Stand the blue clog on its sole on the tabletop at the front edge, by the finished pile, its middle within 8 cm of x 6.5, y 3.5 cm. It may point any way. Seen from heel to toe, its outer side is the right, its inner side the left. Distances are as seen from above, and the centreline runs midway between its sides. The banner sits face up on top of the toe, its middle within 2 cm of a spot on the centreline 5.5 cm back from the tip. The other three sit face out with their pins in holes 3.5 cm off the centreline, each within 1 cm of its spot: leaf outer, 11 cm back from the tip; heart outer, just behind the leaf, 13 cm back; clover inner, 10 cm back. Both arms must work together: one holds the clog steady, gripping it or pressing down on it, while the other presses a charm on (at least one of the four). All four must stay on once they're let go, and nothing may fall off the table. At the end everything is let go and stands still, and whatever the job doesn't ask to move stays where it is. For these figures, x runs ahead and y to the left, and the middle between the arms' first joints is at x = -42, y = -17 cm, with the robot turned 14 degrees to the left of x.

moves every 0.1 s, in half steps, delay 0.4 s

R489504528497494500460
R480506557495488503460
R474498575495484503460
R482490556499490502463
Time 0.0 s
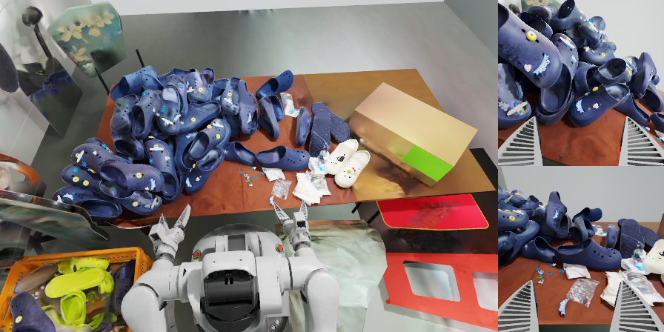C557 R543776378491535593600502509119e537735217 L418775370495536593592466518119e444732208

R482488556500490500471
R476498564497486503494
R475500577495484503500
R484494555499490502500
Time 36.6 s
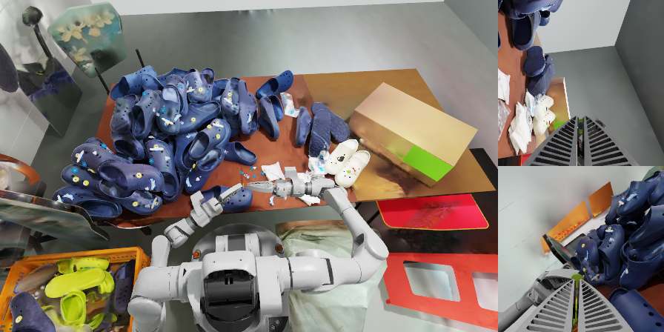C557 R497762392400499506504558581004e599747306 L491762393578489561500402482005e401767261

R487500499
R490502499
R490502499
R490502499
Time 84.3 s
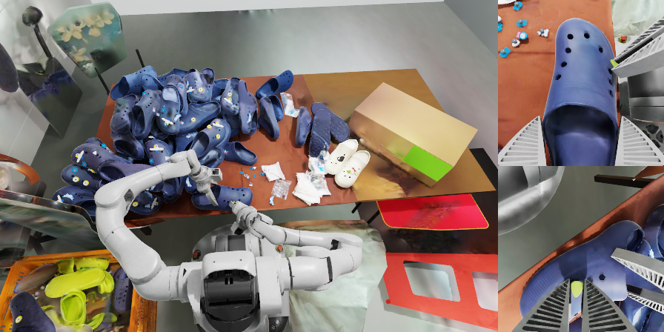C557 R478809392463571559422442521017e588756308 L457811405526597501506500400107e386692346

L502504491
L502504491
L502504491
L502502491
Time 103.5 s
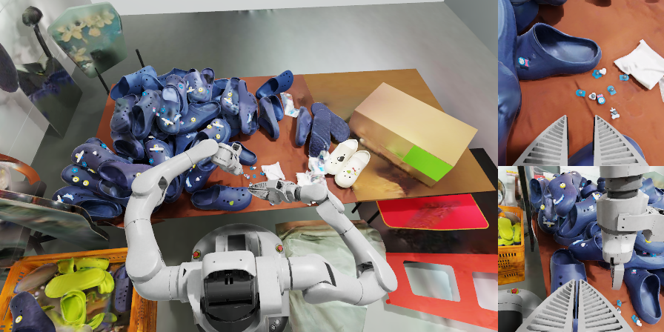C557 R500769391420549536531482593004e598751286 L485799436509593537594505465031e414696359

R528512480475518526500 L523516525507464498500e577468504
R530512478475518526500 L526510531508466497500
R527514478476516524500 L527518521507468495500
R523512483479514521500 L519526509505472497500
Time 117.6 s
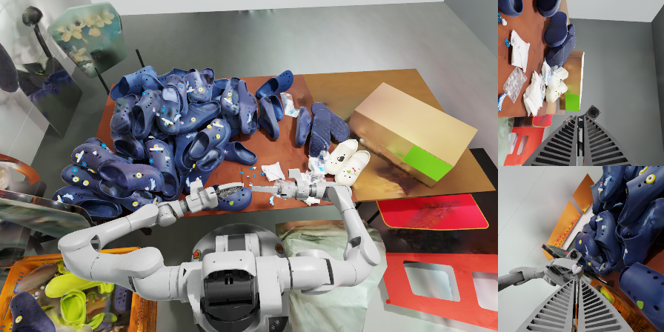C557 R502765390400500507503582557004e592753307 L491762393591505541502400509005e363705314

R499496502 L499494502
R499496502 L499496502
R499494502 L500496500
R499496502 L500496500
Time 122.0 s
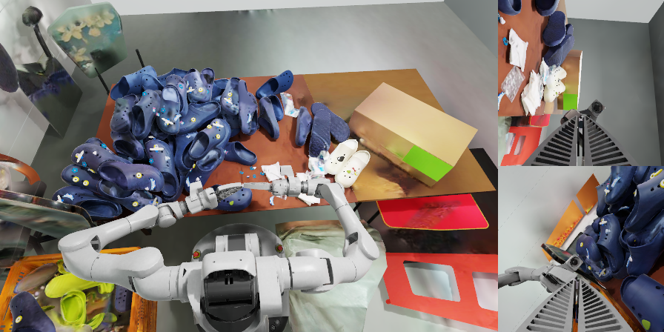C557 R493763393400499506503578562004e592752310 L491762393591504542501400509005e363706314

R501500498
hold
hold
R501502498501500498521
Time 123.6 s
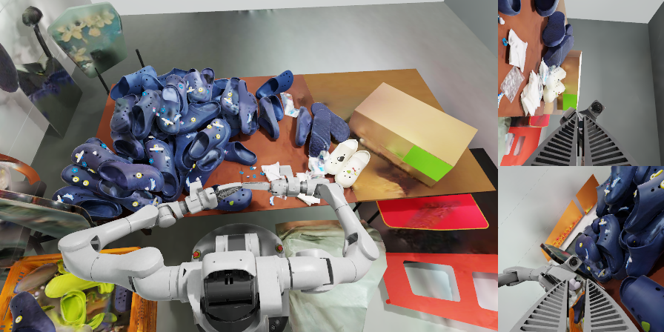C557 R493763393400500506504578563023e592752310 L491762393591504542500400508005e363705314

R497496497
R497496497
R497496497
R494498498
R493496496
R494496498
R495496496 L504500498
R495496496499498502492 L504500498
R495496496499498502492 L503498497
R495498496500500500487 L504498495
R497500497500500500489 L504498495
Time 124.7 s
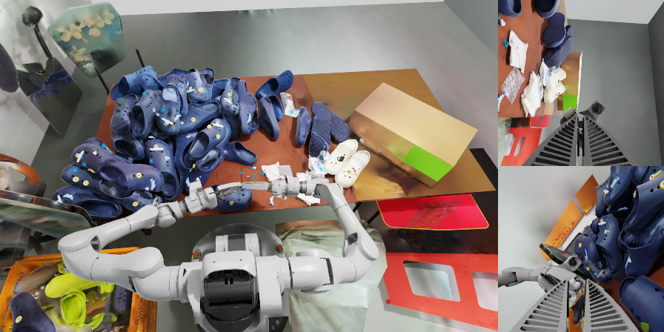C557 R492763393400500507504577563023e592752310 L490762394591504542501400508005e363705314

R497500497500500500489 L505498494
R497500497499500502494 L505498494
R497500497499500502494 L505498494
R497500497499500502494 L505498494
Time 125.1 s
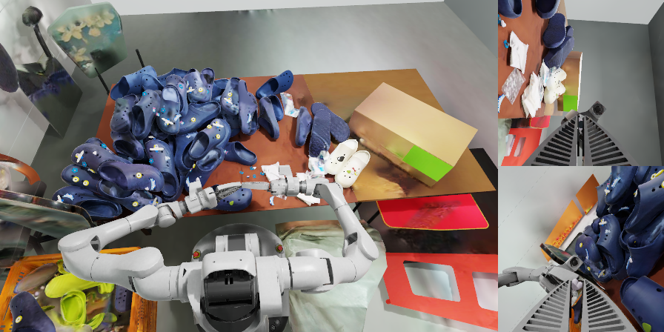C557 R492763393400500506504577563015e592752310 L490762394590504542501400508005e363705314

L505498494
L505498494
L505498494
L505498494
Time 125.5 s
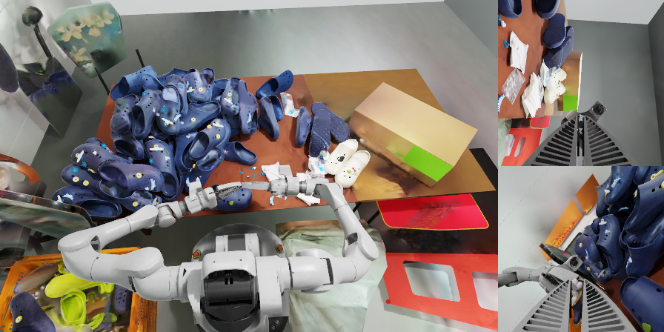C557 R492763393400500507504577563015e592752310 L490762394590504542501400508005e363705314

L505498494
L505498494
L505498494
R500500497 L505498494
R503500497 L505498494
R503500497500498500514 L505498494
R503500497500498500513 L507498495
R501500498500500500510 L504498495
R498496496 L503498497
R498496496 L503498497
R498494496 L503498497
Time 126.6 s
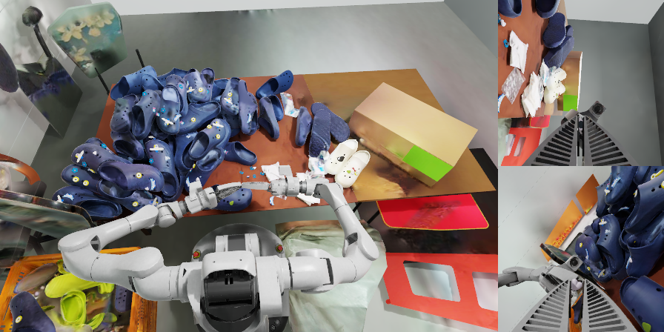C557 R492763393400500507505577563024e592752310 L491762394591504542501400508005e363705314

R498494496 L503498497
R498496496 L503498497
R498496496
R498496496
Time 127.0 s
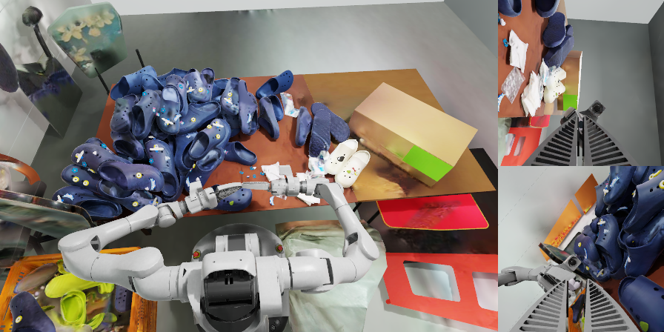C557 R492763393400501507505577563025e592752310 L491762394591504542501400508005e363705314

R498496496
R498496496
R498496496
R498496496
R501496496
R501496496
R504496495
R505496497
R504496495514498502500
R504498498530500500500
R503502500537500498500
R501502498537500498500
R501502498537500498500
R501500498538500499500
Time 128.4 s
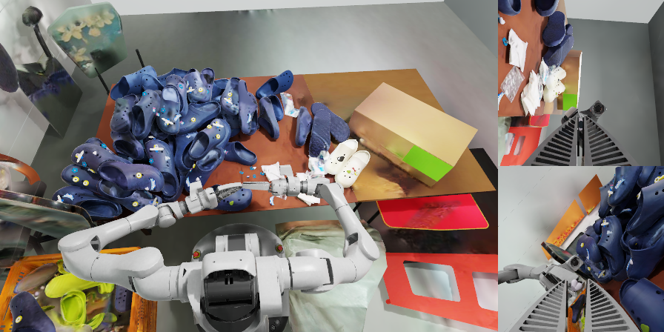C557 R493762393400499506504571571026e592752309 L491762393591504542501400509005e363705314

R501500498537500500500
R501500498535500499500e506498490
R503502500537500498500e508496491
R504506498538500496500
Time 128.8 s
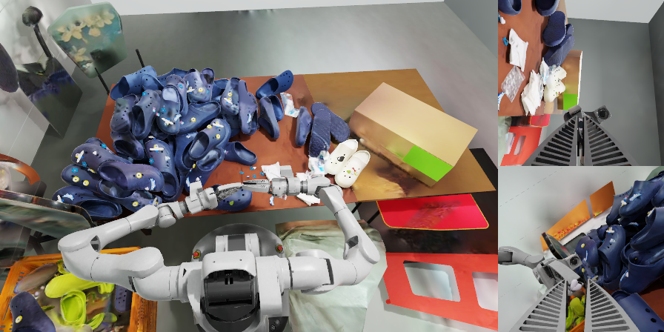C557 R493762393400499505504550587026e592753307 L491762393591504542501400509005e363705314

R504504498537500498500
R501506498537500498500
R504504501537500498500
R504502501537500498500e501500498
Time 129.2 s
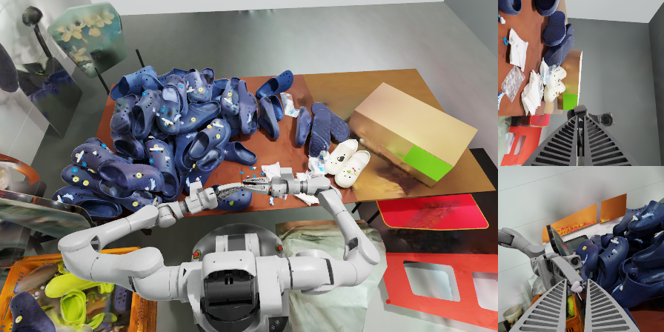C557 R493761393400499505504528596026e592754305 L491762393591504541501400509005e363705314

R504502501521502500500e507494498
R503504503508502499500
R503504503
R502506501
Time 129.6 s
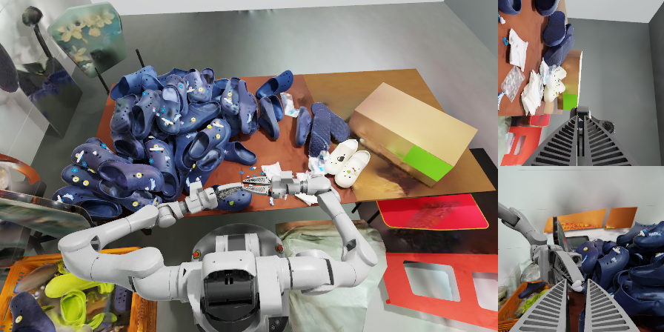C557 R493761392400498504504500600026e591755304 L491762393591504541501400509005e363705314

R502506501
R500506500
R500506500
R500506500
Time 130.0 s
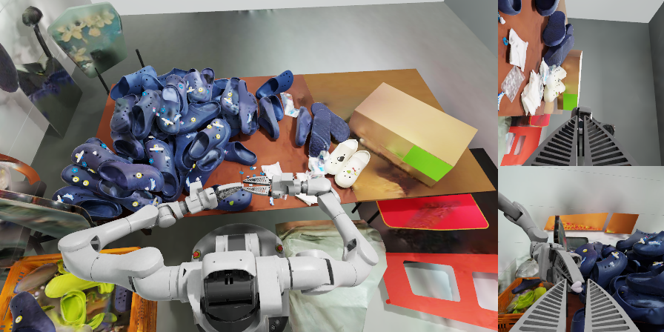C557 R493761392400498504504496600026e592755304 L491762393591504541501400509005e363705314

R500504500
R500504500
R500504500
R500504500
R501504498
R501504498
R500504500
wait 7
R498502499
R497504497
R497504497
R497502497e513486503
R496500499e516482506
R500490506
R502488504
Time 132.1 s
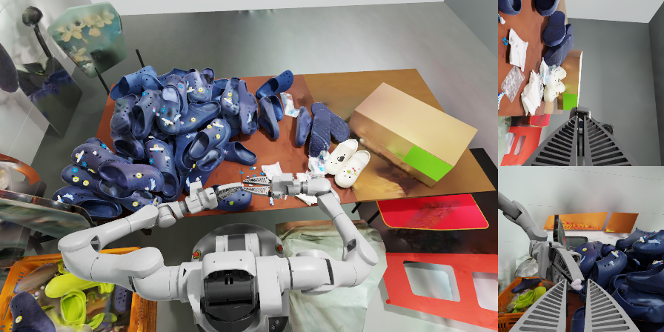C557 R493762392400499505505496600026e592754304 L491762393591504541501400509005e363705314

R500492500
R499492502
R499492502
R499492502
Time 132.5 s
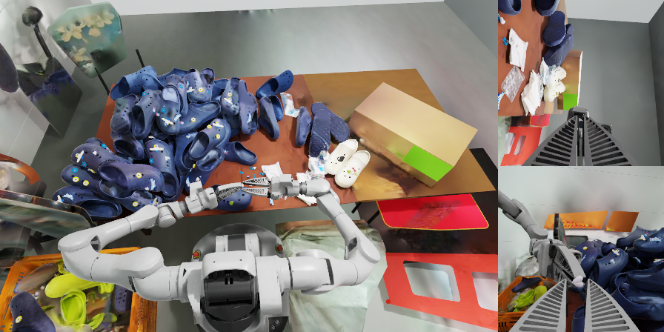C557 R492764392400499505505496600026e593753305 L491762393591504541501400509005e363705314

R500492500
R500492500
R500494500
R500494500
R500494500
R500494500
R500494500
R500494500
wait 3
R502498501500500500492
R502500501500500500492
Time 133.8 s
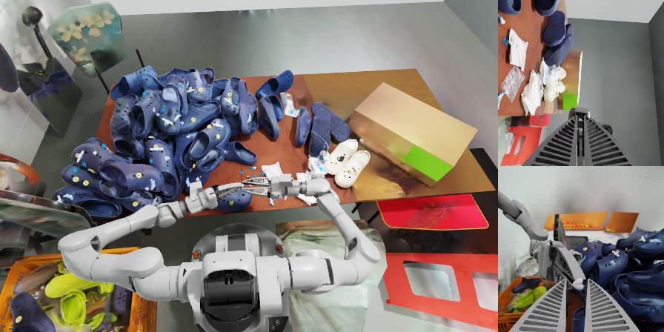C557 R492763392400499504505496600026e593753305 L491762393591504541501400509005e363705314

R500500500500500500485
R500500500500500500488
R500500500500500500490
R500500500500500500494
R500500500500500500494
R500500500500500500494
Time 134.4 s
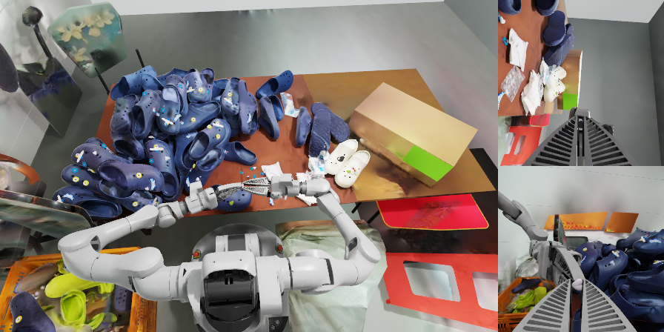C557 R492763392400499505505496600015e594753305 L491762393591504541501400509005e363705314

hold
hold
hold
L502500501500500500514
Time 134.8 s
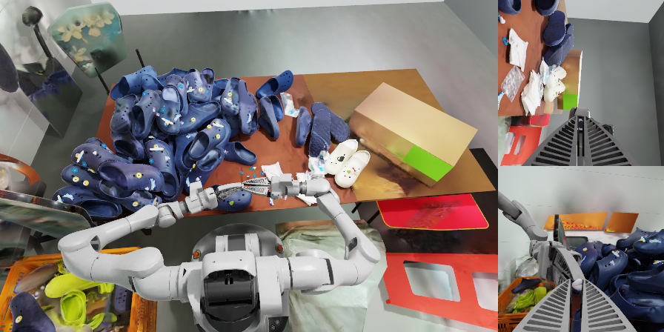C557 R492763392400499505505496600015e594753305 L491762393591504541501400509005e363705314

L502502501500500500509
L500502500500500500505
hold
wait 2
R517506499500502497490 L485506502508510509500
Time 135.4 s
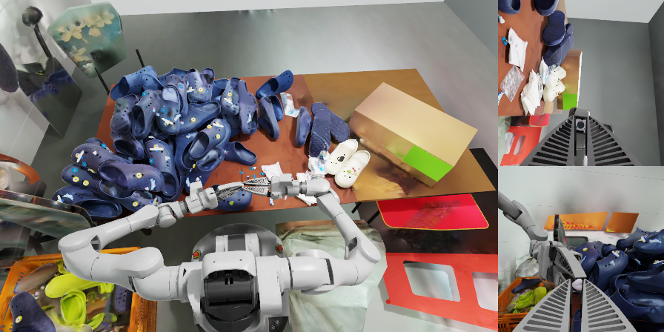C557 R492763392400499505505496600015e594752304 L491762393591504541500400509014e363705314

R534510495500506494490 L469508505515518516500
R524522491501510490490 L471506509518522521540
R503532487501514487490 L479504506520524523540
R490538484499514486490 L485504505521526524540
R489540479498514485490 L486506507521526524540
R487540481498514485490e532462461 L489504506521526521540
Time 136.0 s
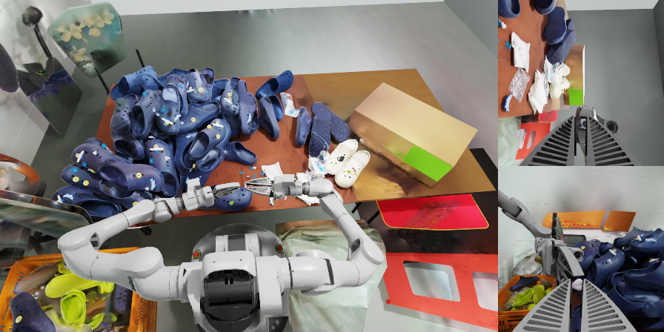C557 R495763392400501508508496600015e596751302 L488764394593509534509400502022e363703315

R486544480499514483490 L490502505521526521540
R486544480500514484490 L490502505520526523529
R484542478499514486490 L490498505521526521515
R483540480498514485490e506492460 L490500505521526521505
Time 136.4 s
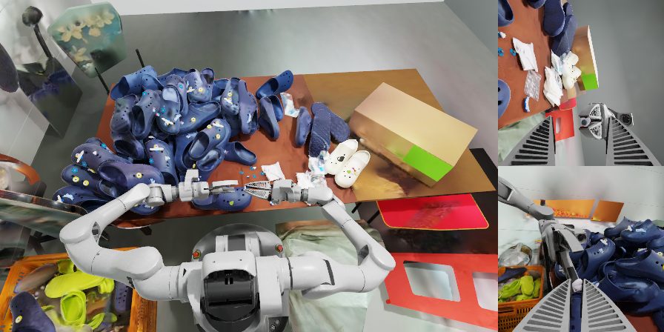C557 R494769391403510521520494598015e603744294 L484766394596523518526405483091e366699321

R483540480498514485490e499502459 L490502505520524523500
R483544477495516488490 L489502506520524523500
R483542477498514487490 L488502505521526521500
R483538480499514486490e495508466 L488504505521526521500
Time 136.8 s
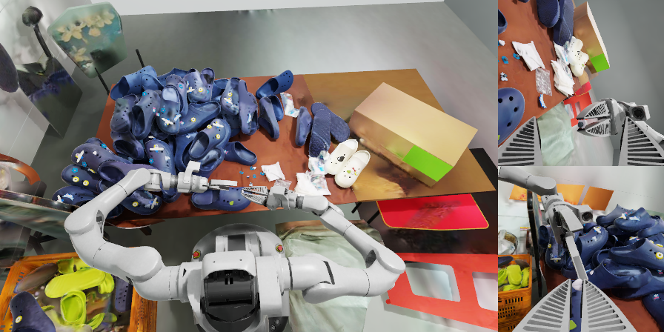C557 R491774390407520532530489595015e607738287 L481768395593537506536414464119e369695327

R483536483499514486490e488516465 L489504506520526523500
R483536485498516487490 L486506507518526521500e523484525
R485534487499516486490 L486508507518526521500e521486524
R483536483499516486490 L485516502518526521500
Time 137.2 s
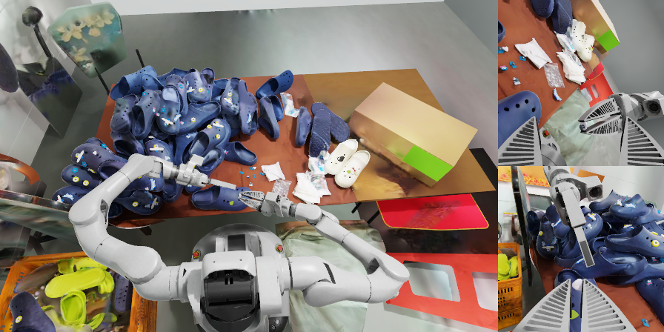C557 R488781387413528542539486591015e607738281 L478771396586552497542427446119e373690333

R482534484499514486490e483524483 L483516504520526523500
R482532487499514486490e479532487 L482514505520526523500
R483524495501516487490 L483514507520526523500
R484522497503516487490 L482518508520526523500
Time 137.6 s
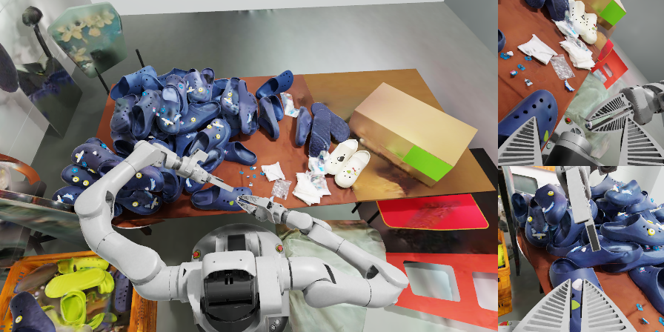C557 R485787386422536552549482586015e605741277 L474774397575566491542443429119e377686337

R486522501503516487490 L479520508520528523500
R486522504503516487490 L478522507518528521500
R485520508503516487490 L476522509518526521500
R485518511503516487490 L476526509520526523500
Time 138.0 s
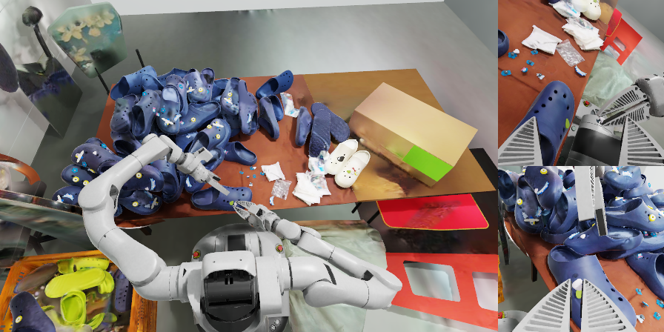C557 R482794383432543559556477580015e601747275 L469779399560579489537460416119e381682341

R487516515503516487490 L476526509520528523500
R489516522502516489490 L475528507520528523500
R490516523502514489490 L476528509518524521500e506498505
R494510519502510491490 L486518507512516513500e503502503
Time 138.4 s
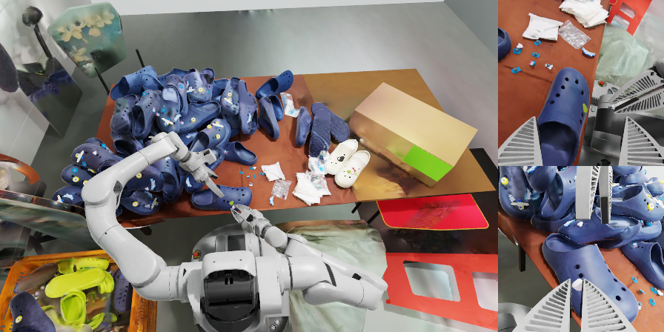C557 R480800383444549567562471573015e592756275 L464785402545589492526478406119e385679343

R495506514502506494490 L493520499505510507500
R496508510501506496490 L491526498503508505500
R498510509501504496490 L493526496503506505500
R498508506501504496490 L494522498503506505500
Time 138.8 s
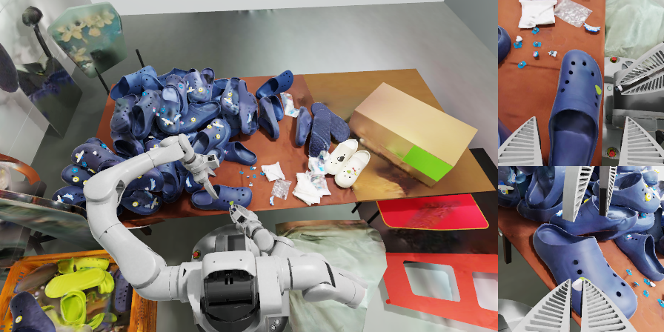C557 R478804385453552572566466567015e583764276 L459789404532595497514492401119e387677344

R500506506 L494518500503504505500
R499506504500502497490 L496516502505504504500
R500506506 L495516503505504504500
R499506504501502496490 L493516502
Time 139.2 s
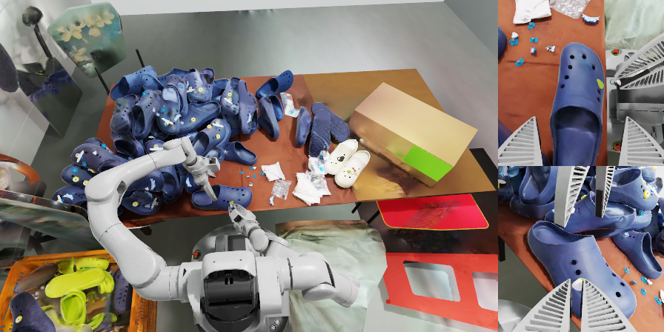C557 R478805387457552574567464565015e578767277 L458793404528596498510495401119e387678345

R499506504 L496514502502504504500
R497504503500502497490 L496512502
L499508502
L496504502
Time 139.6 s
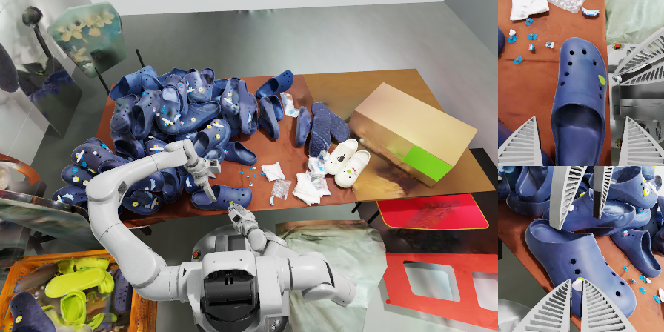C557 R478806387460553574568463563015e575768278 L457796404526597500508497400119e388679345

L497504500
L497504500
L497504500
L497504500
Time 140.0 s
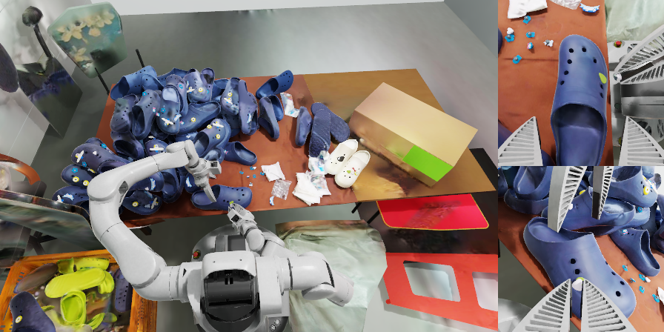C557 R477806388461554575568463563015e574769278 L457797404525597500506498400119e388679346

L497504500
L497504500
hold
hold
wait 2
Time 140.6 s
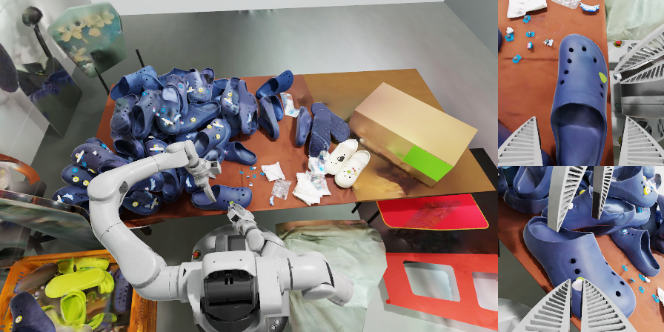C557 R477806388461554575568462563015e573769278 L456797404524597500506498400119e388679346

L500522503
L500540503501502498500
L501534498
L501528498
L500526503
L500528500
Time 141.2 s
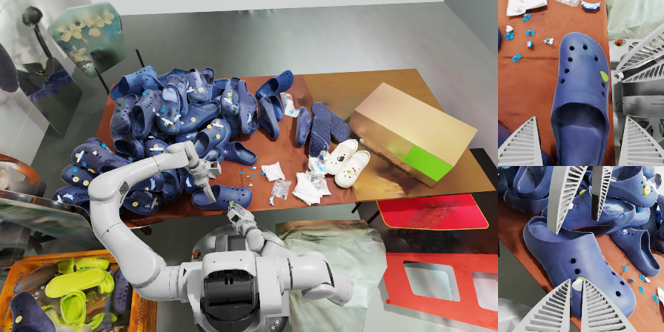C557 R477806388461554575568462563015e573769278 L456801405525597500506499400119e388680346

L503522500
L502516501
L502512501
L500512500
